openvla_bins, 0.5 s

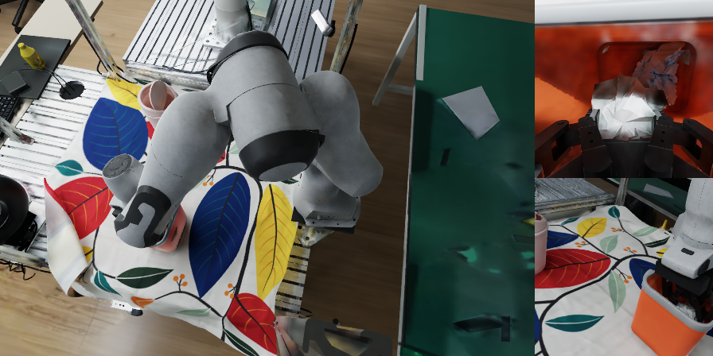R -316 161 940, 5 58 82, 24 -80 55, 49. Camera 998, 0 -42 -91

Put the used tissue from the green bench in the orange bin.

128 129 130 128 128 128 28
